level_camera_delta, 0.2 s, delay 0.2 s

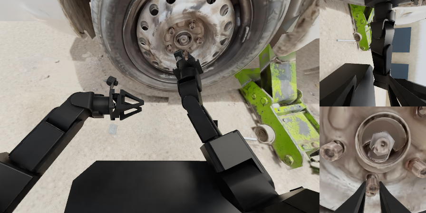R 109 401 471, 1 0 100, 87 -49 -1, 21. L -67 403 235, 96 24 12, 25 -97 -7, 49. Base. Camera 761, 0 87 50, 100 0 0

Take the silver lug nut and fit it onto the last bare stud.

R495504493500499500529 L500500500500500500501
